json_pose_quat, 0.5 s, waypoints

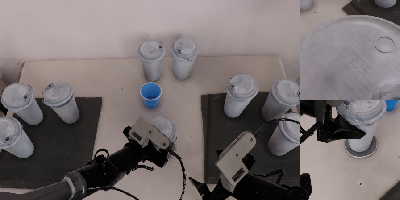R 196 -132 203, 56 51 -65, 67 -74 0, 92. L 316 -19 105, 58 -56 -59, -70 -72 0, 74. Camera -2 -14 848, 52 2 -86, -1 -100 -3
{"right": {"position": [0.196, -0.132, 0.203], "rotation": [0.150, -0.849, -0.324, -0.390], "gripper": 0.092}, "left": {"position": [0.316, -0.019, 0.105], "rotation": [0.170, 0.827, -0.336, 0.418], "gripper": 0.074}}

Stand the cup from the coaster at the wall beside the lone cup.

{"right": {"gripper": 0.093}, "left": {"position": [0.355, 0.021, 0.130], "rotation": [0.144, 0.846, -0.283, 0.429], "gripper": 0.070}}
